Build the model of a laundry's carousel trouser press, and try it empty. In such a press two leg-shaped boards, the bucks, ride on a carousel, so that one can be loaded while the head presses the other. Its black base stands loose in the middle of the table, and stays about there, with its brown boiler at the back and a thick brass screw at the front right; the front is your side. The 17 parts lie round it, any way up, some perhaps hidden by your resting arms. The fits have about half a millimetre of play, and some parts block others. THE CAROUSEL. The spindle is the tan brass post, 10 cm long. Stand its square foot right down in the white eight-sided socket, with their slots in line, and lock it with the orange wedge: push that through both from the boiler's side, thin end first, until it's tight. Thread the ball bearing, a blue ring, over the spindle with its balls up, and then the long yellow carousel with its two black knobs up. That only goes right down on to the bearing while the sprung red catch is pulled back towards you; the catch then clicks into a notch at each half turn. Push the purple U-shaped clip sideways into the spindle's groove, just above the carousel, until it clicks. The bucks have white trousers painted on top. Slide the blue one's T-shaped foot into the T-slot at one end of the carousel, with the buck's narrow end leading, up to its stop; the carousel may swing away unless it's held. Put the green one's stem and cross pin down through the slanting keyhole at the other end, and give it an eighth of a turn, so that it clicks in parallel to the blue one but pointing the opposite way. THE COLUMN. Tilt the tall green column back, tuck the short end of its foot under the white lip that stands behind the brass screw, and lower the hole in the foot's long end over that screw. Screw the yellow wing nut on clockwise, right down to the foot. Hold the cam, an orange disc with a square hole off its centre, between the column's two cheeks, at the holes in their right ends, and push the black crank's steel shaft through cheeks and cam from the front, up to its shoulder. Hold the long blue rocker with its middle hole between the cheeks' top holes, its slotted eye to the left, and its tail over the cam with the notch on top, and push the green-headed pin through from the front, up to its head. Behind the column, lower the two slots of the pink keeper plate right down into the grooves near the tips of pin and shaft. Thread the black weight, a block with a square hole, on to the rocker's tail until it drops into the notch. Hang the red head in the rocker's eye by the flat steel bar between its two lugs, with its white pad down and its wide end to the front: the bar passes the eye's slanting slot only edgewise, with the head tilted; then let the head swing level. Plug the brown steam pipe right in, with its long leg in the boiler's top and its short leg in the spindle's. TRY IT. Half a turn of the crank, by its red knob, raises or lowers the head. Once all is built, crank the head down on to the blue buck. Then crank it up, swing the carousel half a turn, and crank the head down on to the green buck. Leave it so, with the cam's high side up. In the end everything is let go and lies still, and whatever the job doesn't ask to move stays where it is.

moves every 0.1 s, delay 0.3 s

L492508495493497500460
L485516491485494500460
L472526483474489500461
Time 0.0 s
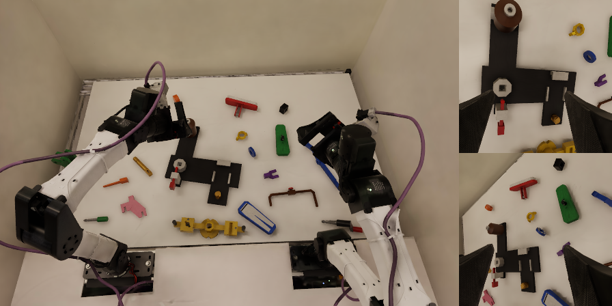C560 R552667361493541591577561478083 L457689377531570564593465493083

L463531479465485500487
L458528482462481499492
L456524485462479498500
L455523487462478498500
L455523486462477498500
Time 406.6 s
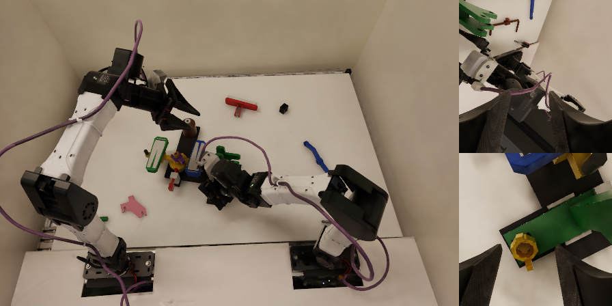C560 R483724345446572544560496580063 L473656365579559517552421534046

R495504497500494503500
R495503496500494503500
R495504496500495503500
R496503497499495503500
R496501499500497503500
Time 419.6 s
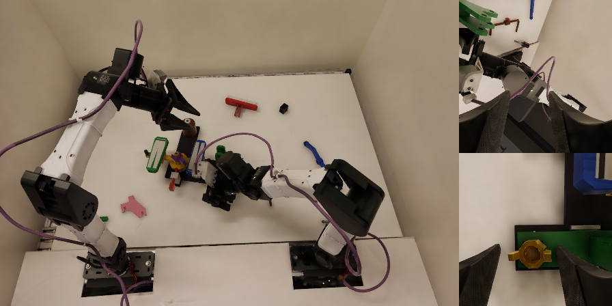C560 R480726341432571517517493598066 L473656365579559517552421534046

R504497504498503501500
R507493507496506502500
R507485507496506502500
R504476505496505502500
R501479502498502503500
R500485500499501503500
R502497499
R503504498
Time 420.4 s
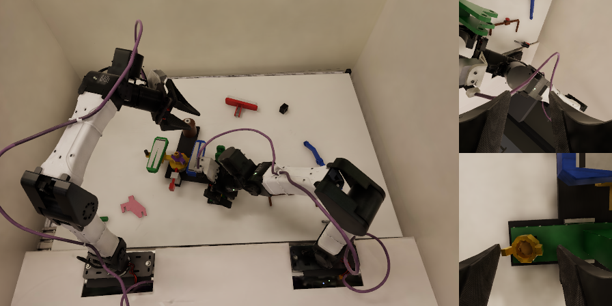C560 R482723344432572517521497598066 L473656365579559517552421534046

R502504498
R502506498
R503509499
R503511498
R504513498
R505514497
R506514496
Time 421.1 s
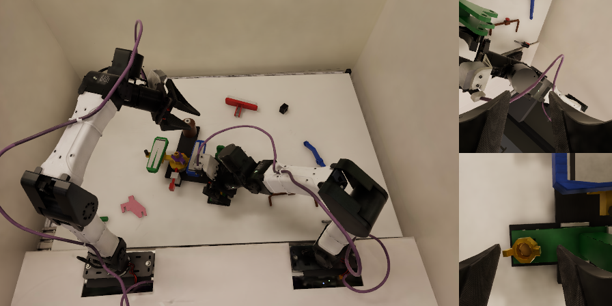C560 R481722344431570517521496598066 L473656365579559517552421534046

R506513496
R506512496
R506511496
R507510496
R507510495
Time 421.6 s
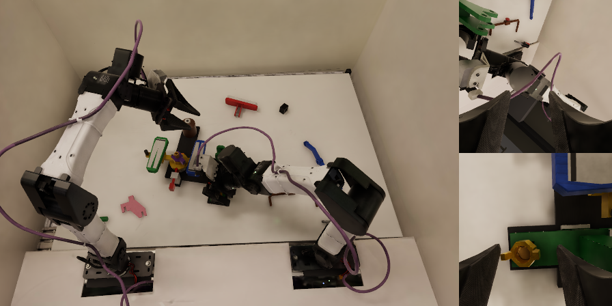C560 R480723345431570517521496598066 L473656365579559517552421534046

R507510495
R507509496
R507508497
R508507497499501497500
R503502499
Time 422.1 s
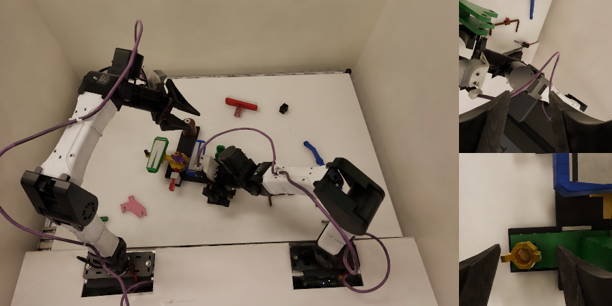C560 R480724344429569517521497598066 L473656365579559517552421534046

hold
R500498502
R499498501
R499498501
R498497501
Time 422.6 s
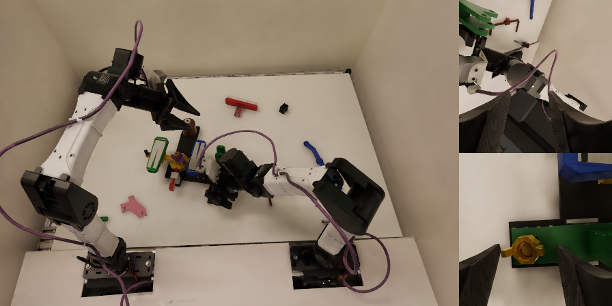C560 R482727343431571517522498598066 L473656365579559517552421534046

R498497501
R498497501
R498497500
R498497500
R498497501
R498497501
R498497501
R498497501
R498497501
R498497501
R498497501
R499498501
R499498501500500501468
R498498501500500501468
R498497502501500501477
